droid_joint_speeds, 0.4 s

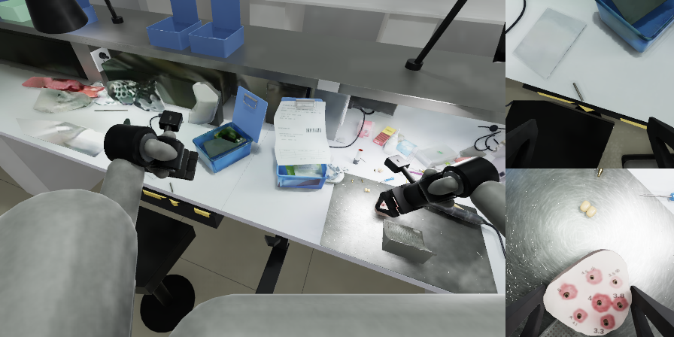R joints 6 55 2 -119 34 65 -18, 479 -322 37, 39 16 -91, 36 -93 -1, 71. L joints 5 24 8 -138 35 89 19, 510 263 160, 61 10 -79, -6 -98 -18, 89. Torso joints 614. Base. Camera 65 61 605, 70 0 -72, 0 -100 0

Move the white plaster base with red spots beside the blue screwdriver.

[0.00, 0.01, 0.01, 0.00, 0.01, 0.01, 0.00, 0.29, 0.00, 0.00, 0.00, 0.00, 0.00, 0.00, 0.00, 0.01, 0.000, 0.000, 0.000, 0.000]
